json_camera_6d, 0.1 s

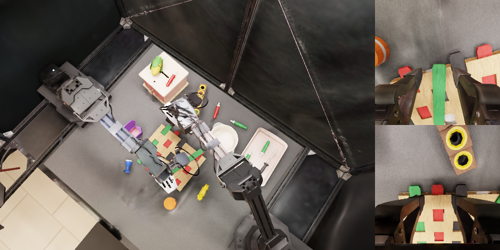R -39 11 1091, -5 35 93, 77 62 -19, 37. L -98 209 1063, 1 30 95, -56 -79 25, 45. Camera 1107, -1 -29 -96
{"right": {"position": [-0.039, 0.011, 1.091], "rotation": [0.642, -0.705, 0.301, 0.765, 0.615, -0.190], "gripper": 0.037}, "left": {"position": [-0.098, 0.209, 1.063], "rotation": [-0.828, 0.539, -0.156, -0.561, -0.788, 0.253], "gripper": 0.045}}

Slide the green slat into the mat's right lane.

{"right": {"position": [-0.039, 0.011, 1.091], "rotation": [0.642, -0.705, 0.301, 0.765, 0.615, -0.189], "gripper": 0.037}, "left": {"position": [-0.099, 0.210, 1.069], "rotation": [-0.823, 0.546, -0.158, -0.568, -0.785, 0.247], "gripper": 0.047}}
